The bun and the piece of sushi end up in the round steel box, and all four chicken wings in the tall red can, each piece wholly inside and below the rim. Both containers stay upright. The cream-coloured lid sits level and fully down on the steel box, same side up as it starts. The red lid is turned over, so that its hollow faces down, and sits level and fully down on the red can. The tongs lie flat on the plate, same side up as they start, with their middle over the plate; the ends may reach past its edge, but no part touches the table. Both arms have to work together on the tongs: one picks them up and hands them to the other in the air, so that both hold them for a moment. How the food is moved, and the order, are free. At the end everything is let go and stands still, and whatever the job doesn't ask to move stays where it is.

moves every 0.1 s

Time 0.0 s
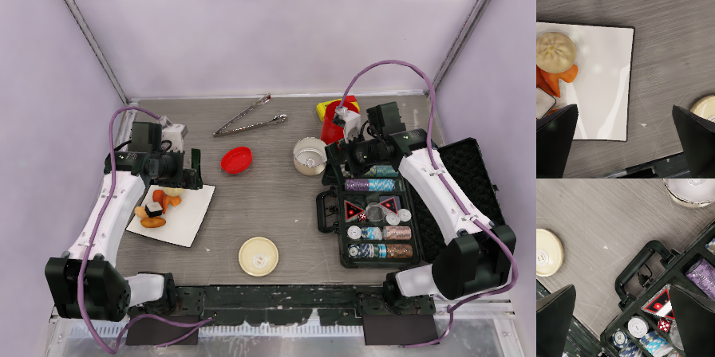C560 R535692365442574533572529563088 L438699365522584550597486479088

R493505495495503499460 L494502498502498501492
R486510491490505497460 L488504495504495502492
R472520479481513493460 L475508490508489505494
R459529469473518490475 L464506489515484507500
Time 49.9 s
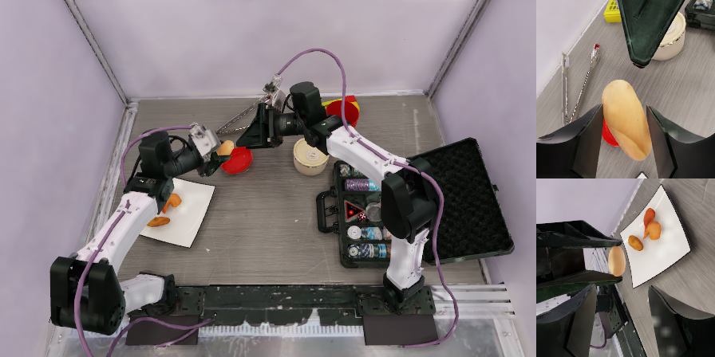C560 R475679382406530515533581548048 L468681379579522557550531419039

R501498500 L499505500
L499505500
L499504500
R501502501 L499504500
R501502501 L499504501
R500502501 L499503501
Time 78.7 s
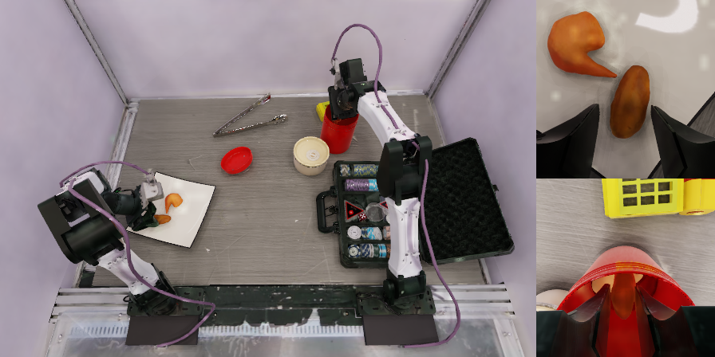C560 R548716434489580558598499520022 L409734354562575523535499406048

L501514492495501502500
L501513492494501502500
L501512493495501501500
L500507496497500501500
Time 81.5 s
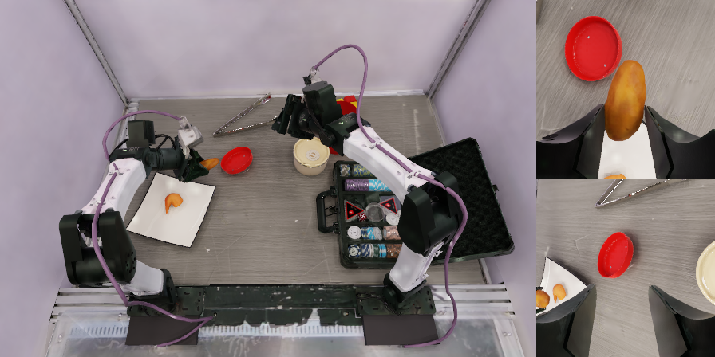C560 R499685398450555567582554516048 L452700379578549540545501411036

R437469441499496540500 L548444502508507478490
R447469443497495538500 L541449498508507481490
R461470455498496531500 L530457497507507485490
R472471464499497526500 L523463496507506488490
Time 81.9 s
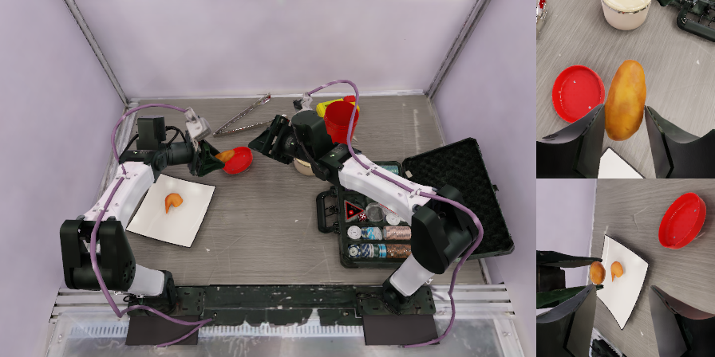C560 R485683382434542563562577514048 L464692379585537537541496409036

R481474475501498519500 L517468497507505491490
R487479481501498515500 L513471498507505492490
R492482486502498510500 L509474498507504494490
R494485490502498507500 L506477499507504495490
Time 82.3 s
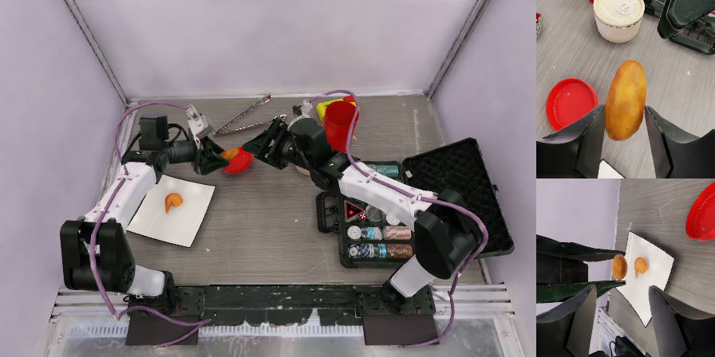C560 R481680378430535562553584513048 L466689378587533535539494408036

R496488491503498505500 L504479499507503496490
R496489490503497504500 L504479499507503496490
R497490490503497503500 L504479499508503496490
R497491490503497502500 L504479499508503496490
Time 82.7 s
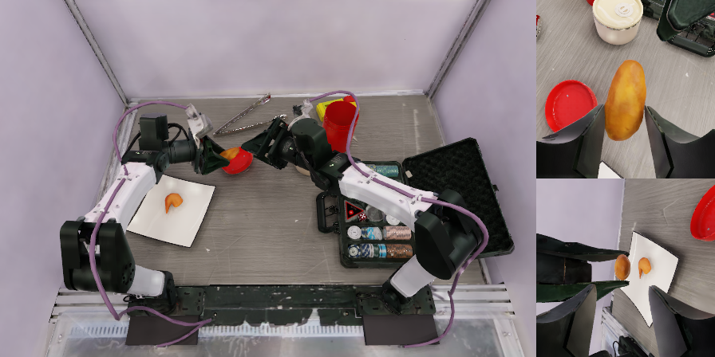C560 R481679378429533562551585513048 L467688378588532535539494408036

R498491492503498502500 L503481499507503497490
R498493495502499501500 L502487500505502498490
R499498498 L501495501
L500499502
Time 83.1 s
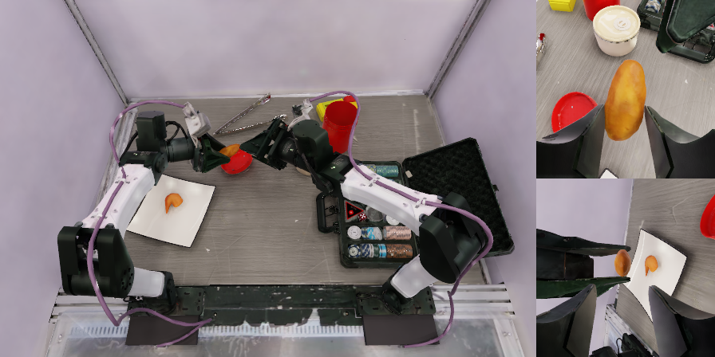C560 R480676376427530562549586516048 L468684378590528535536498407036

R500503501
R501503501
R501503501
R501503501
R501503501
R500503501
R500503501
R500503501
R494504504499499499500
R487505507
R478507512498497499500
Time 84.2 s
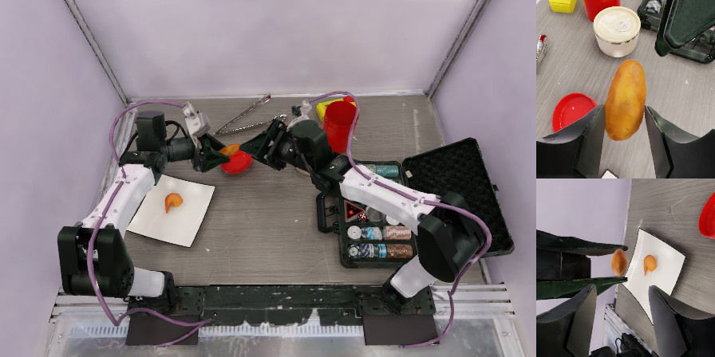C560 R479678376427531561550585515048 L468684378590527535536499407035

R470506517498497499500
R471501516499497501500
R475498512
R481497506
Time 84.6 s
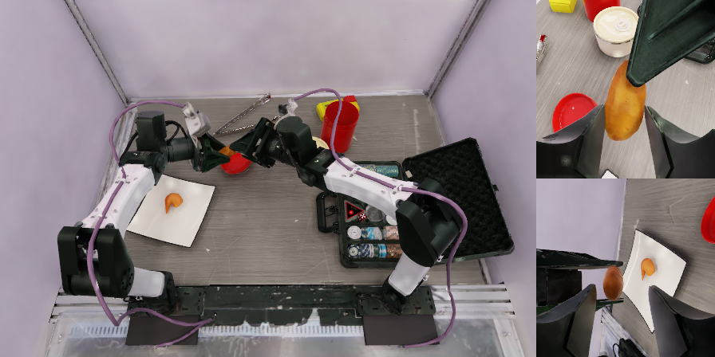C560 R472682380427534559551585514048 L468684378590527535536499407035

R483494506
R487492505
R490490505
R493490505
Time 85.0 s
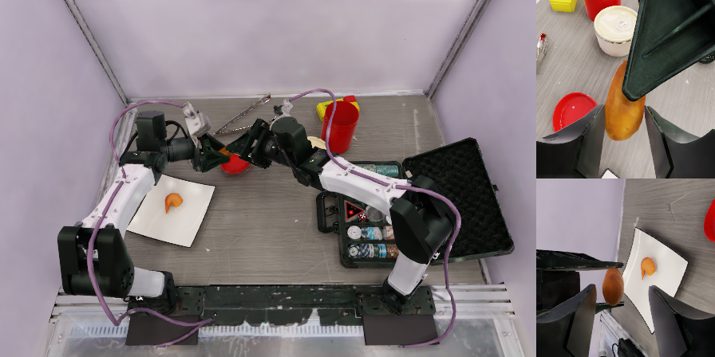C560 R470683380427535558552584514048 L468684378590528535537498407035

R493489505
R493489505
R494490505
R496493503500500502460
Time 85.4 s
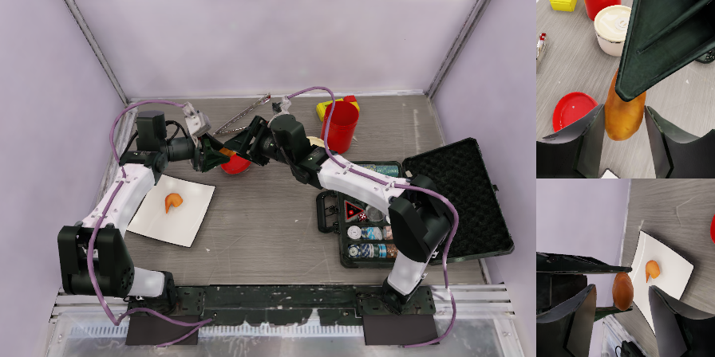C560 R469681381426533559550585515043 L468684378590528535537498407035

R498497502500500501460
R499499501500500500463
R499498500500499501482
R499498500500499501482 L500500500500500500514
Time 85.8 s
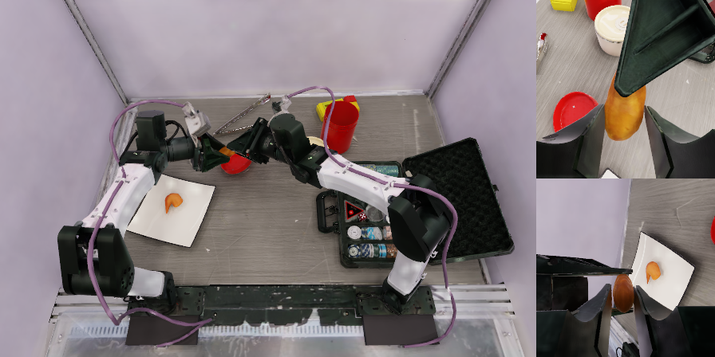C560 R469681382426533559550585515019 L468684378589528535537498407035

R499498499500499501482 L501500500500500500514
R508495499501500500490 L493494497500500500514
R518492499501500498490 L485489494
R537495512505503492490 L476490491496495502500
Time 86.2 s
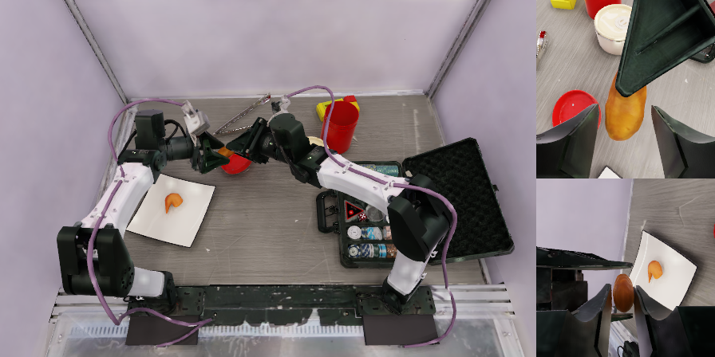C560 R469680382425533558550585515020 L466683378589529536538497408048

R554496524509506485490 L469494488493491504500
R576499538514509476490 L469511485487483508500
R588503545516510470490 L470526485482475512500
R593505541515509465490 L465543485478465516500
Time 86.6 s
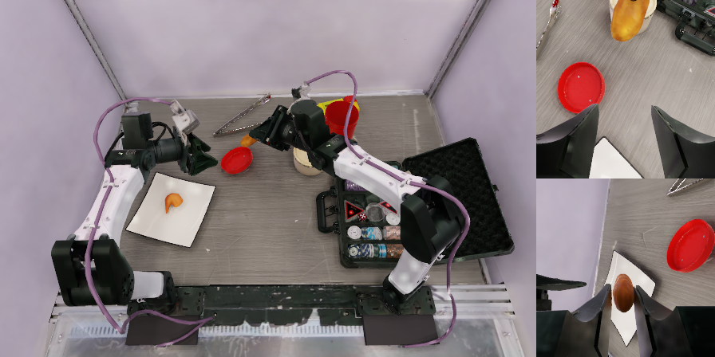C560 R487680393436538566564575519020 L457684376580539546553491415048

R595505537514508462490 L459559482473456517500
R599504529512507460490 L452566480472449516521
R602503523511506459490 L447563479475445516521
R606502515508505458490 L440555478481441516516
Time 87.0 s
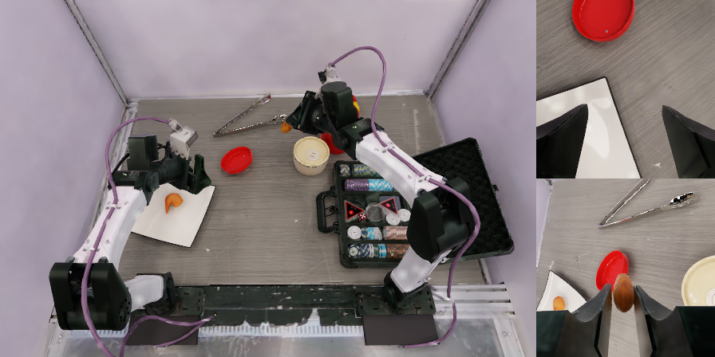C560 R512682405454547575585549521020 L446702370548564560585484449069

R607502509506504458490 L436549477485439516500
R600500501503503460490 L437540477491442515500
R593500494500502463490 L439533478496446514500
R574499489499501469490 L449523482500456512500
